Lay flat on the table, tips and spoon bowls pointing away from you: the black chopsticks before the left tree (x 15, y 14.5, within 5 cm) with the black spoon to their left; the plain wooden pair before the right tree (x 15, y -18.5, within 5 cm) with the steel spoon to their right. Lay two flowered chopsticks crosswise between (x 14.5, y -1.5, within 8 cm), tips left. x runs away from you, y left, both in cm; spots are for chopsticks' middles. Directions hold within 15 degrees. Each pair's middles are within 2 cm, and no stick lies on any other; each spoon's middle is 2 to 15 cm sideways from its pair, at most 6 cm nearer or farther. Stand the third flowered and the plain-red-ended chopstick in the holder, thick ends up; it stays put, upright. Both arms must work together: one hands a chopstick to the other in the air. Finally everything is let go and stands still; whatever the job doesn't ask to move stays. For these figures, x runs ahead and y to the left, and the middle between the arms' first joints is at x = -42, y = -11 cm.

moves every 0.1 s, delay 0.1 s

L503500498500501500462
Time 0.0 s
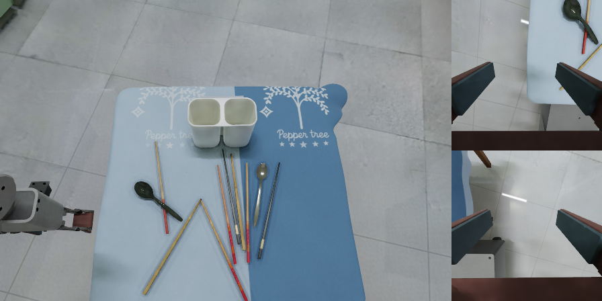C567 R638651262500596529600499506079e657639185 L431647274498600502600502505078e429627211

L504498497500503501462
L518499491500509500472
L531498485500514500491
L543505479499519500500
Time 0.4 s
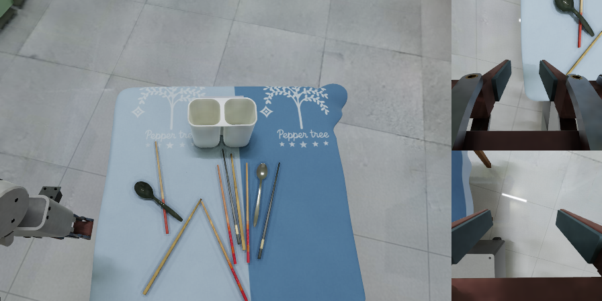C567 R638651262500596529600499506079e657639185 L439647270499600501600502494039e431629209

L550512476499522500500
L551524475500522500500
L550533475500522500500e515517472
L538533479499517500500e511514475
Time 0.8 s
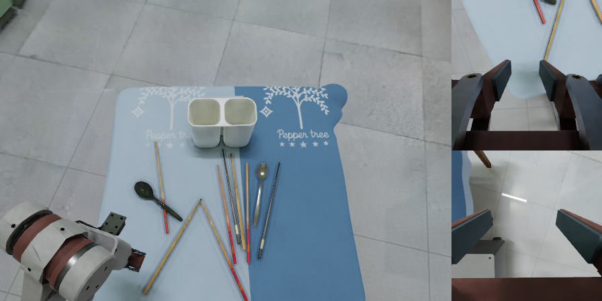C567 R638651262500596529600499506079e657639185 L462657260500600500592501461039e437634202

L527530484499512500500
L512521491499507501500
L500514496
L496510500
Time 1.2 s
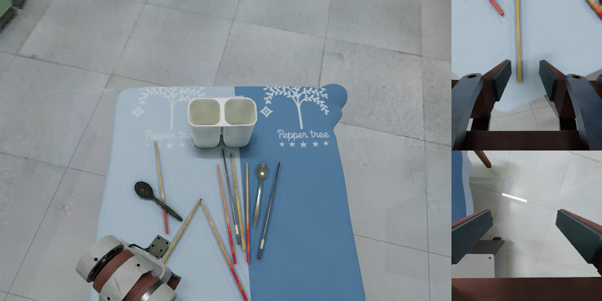C567 R638651262500596529600499506079e657639185 L471667256501600499588499452039e440638195

L495508500
L496505500
L497502500
L497500501e503501497
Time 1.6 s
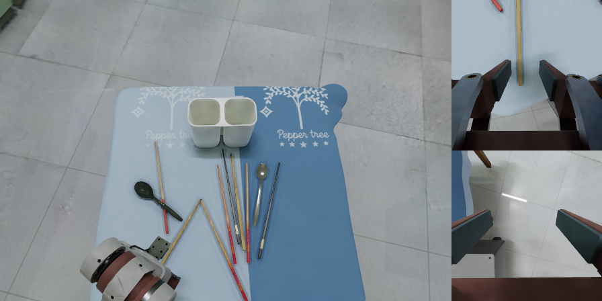C567 R638651262500596529600499506079e657639185 L471669256501600499588499452039e439639193

L497499501e503501498
L497499500
L498499501
L498499501
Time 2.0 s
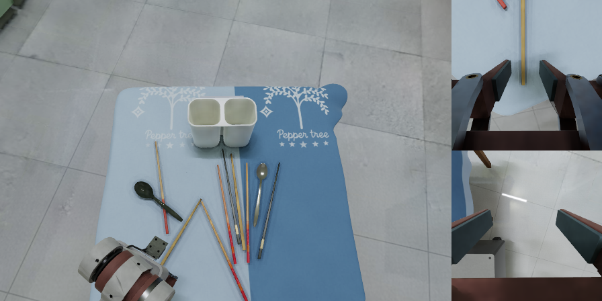C567 R638651262500596529600499506079e657639185 L469670256500600499588500452039e439639192

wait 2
L499506501500500500480
L500512502500500499480
L499511501500500500488
L499509502
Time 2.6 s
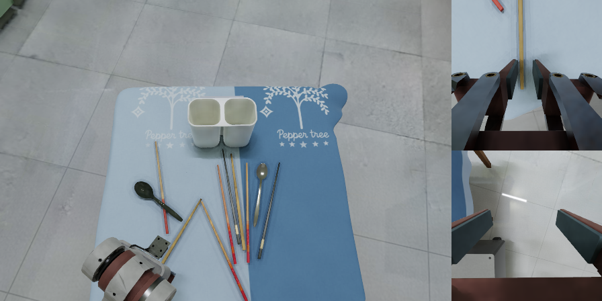C567 R638651262500596529600499506079e657639185 L470673257501600500587499451020e439639191

L500507501
L500506500
L500505500
L499504499
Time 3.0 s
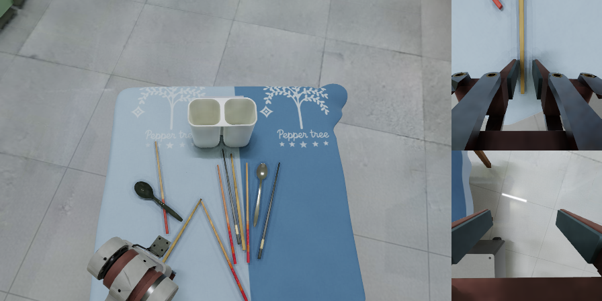C567 R638651262500596529600499506079e657639185 L470675257501600500587499452020e438640190

L500504499e505502495
L500503500e506502495
L499502500
hold
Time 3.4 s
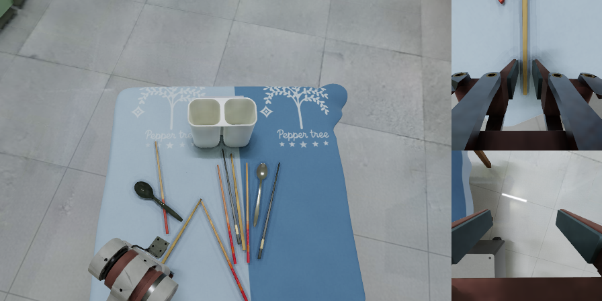C567 R638651262500596529600499506079e657639185 L469677257500600500587500451020e439640189

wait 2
L500503500
L499507501
L499507501
L500505500
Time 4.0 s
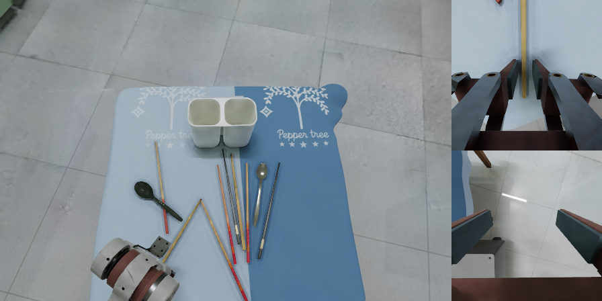C567 R638651262500596529600499506079e657639185 L469679257501600500587499451020e439640188

L500504500
L500504500
L500504499
L500505500
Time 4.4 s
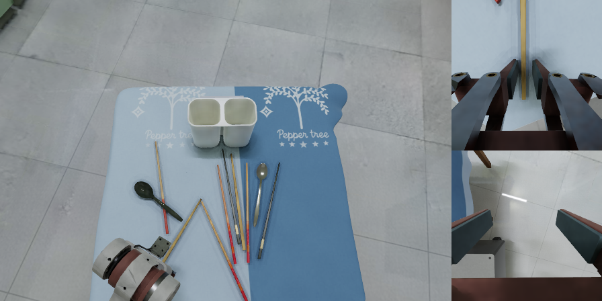C567 R638651262500596529600499506079e657639185 L469679257501600500587500451020e439641188

L500505500
L500505500e504502496
L500505500e504501496
L501505500
L500505500
L500505500
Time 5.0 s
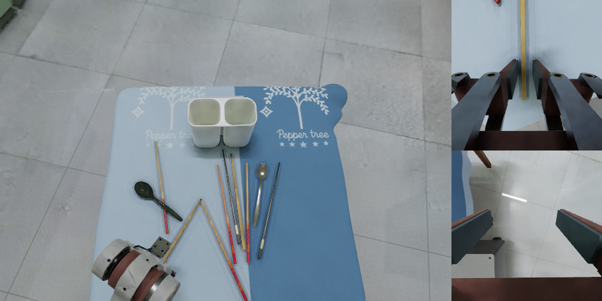C567 R638651262500596529600499506079e657639185 L469679258501600500587500451020e440641187

L501505500
L501505500
L500505500
L500505500
L501505500
L500505500
L500505501
L499505501500499500495
L498506501500499500495
L499505501500499500495
L499506500500500500506
L500500500
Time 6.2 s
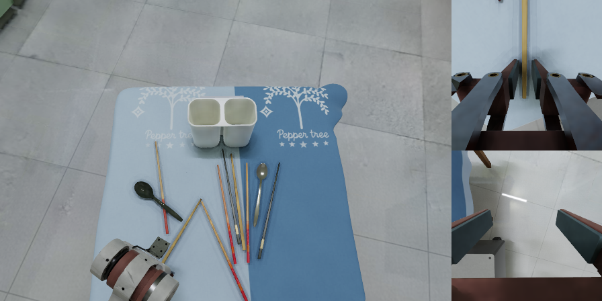C567 R638651262500596529600499506079e657639185 L469679258501600500588499452016e440641187

L500500500500500500506
L498501501
hold
L500500500500500500506
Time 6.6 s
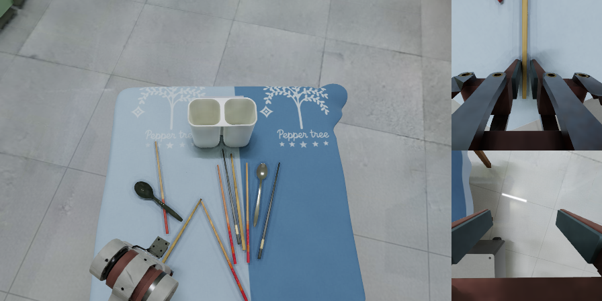C567 R638651262500596529600499506079e657639185 L469679257501600500588499452013e440641187

hold
hold
L500500500500500500514
L500500500500500500512
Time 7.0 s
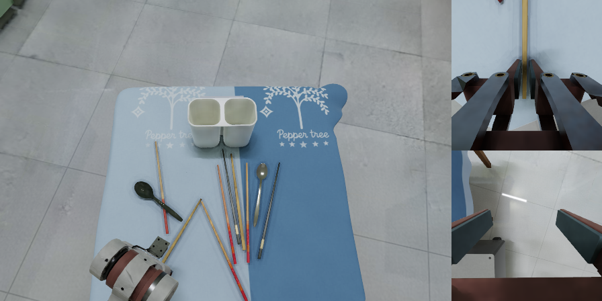C567 R638651262500596529600499506079e657639185 L469679257501600500588499452014e440641187

L500500500500500500507
hold
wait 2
L501496498
L501492495
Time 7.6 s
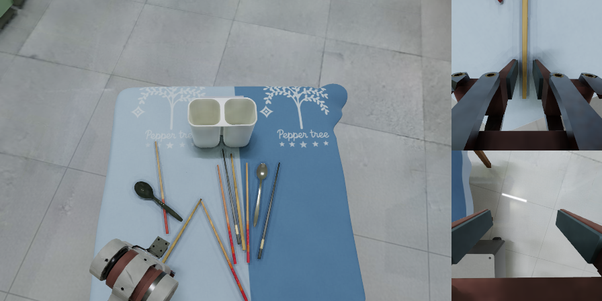C567 R638651262500596529600499506079e657639185 L469678257500600500588499452021e440641187

L500490493
L500489492
L499498496
L498507499
